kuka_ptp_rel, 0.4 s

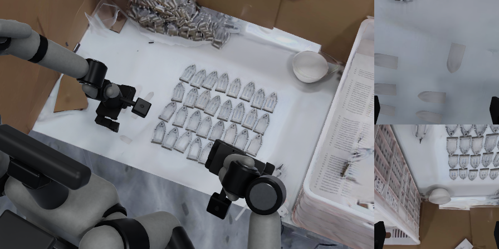R joints 51 78 112 -141 17 -67 -88, 275 -259 331, 56 -3 -83, 3 100 -1, 89. L joints -93 36 -117 -97 54 26 -20, 363 149 98, 7 -11 -99, -99 -12 -6, 89. Camera -187 -363 1270, 45 24 -86, 47 -88 0

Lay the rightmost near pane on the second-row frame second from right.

R: GRIP(88.9)
L: PTP_REL {A1 7.28, A2 -0.84, A3 1.68, A4 1.64, A5 -11.59, A6 -1.55, A7 -3.96}
